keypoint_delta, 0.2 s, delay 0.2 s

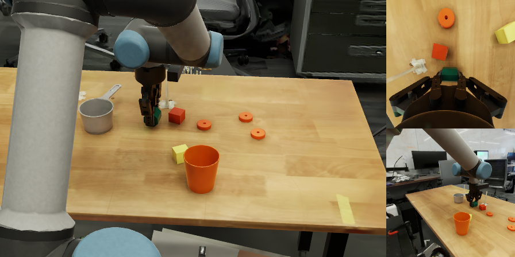R -101 733 1101, -1 100 -1, -19 -1 -98, 36. Camera 757, 0 58 82, 100 0 0

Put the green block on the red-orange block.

R501498501495500464508501534
